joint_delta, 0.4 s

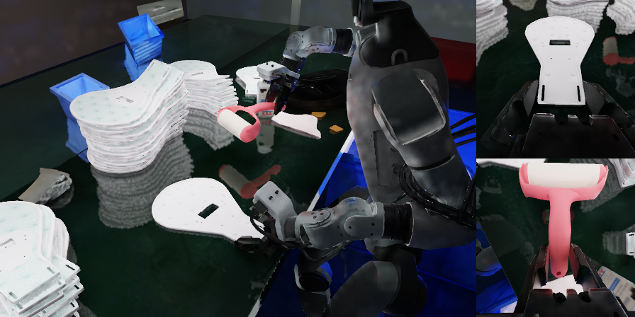R joints 6 -66 -23 -28 22 53 63, 206 -257 105, 33 35 -88, 71 -70 -2, 27. L joints 19 9 -2 -32 8 25 -30, 210 106 9, 75 -41 -53, -48 -88 0, 69. Camera 146 632 521, 14 -83 -54, -99 -17 0

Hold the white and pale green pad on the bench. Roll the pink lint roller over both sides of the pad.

R500500500500500500500489 L497571462460582404503459
